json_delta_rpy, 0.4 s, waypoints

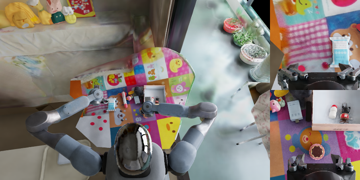R 423 -89 81, 26 0 -97, 0 -100 0, 69. L 487 296 152, 27 14 -95, 4 -99 -13, 102. Camera -92 -16 1348, 50 2 -86, 0 -100 -2

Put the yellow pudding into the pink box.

{"right": {"position": {"x": 10.0, "y": 2.7, "z": -49.5}, "rotation": {"roll": 0.0, "pitch": -0.2, "yaw": 0.6}, "grip": 0.68}, "left": {"position": {"x": -0.1, "y": 0.2, "z": -0.1}, "grip": 1.00}}
